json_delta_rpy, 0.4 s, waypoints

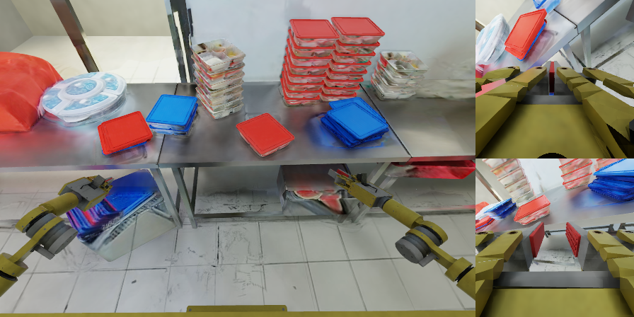R 601 -392 100, 85 37 -37, 26 -91 -33, 34. L 567 486 99, 76 4 -64, -38 -78 -50, 0. Base. Head 0 49. Camera 64 0 810, 65 -1 -76, -1 -100 0

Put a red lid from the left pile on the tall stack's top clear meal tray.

{"right": {"position": {"x": 40.9, "y": 45.6, "z": 76.5}, "rotation": {"roll": 24.2, "pitch": -0.4, "yaw": 11.7}, "grip": 0.43}, "left": {"position": {"x": 9.9, "y": 32.6, "z": 42.9}, "rotation": {"roll": 24.8, "pitch": -1.0, "yaw": -5.5}}, "head": {"pan": 0.0, "tilt": -0.1}}
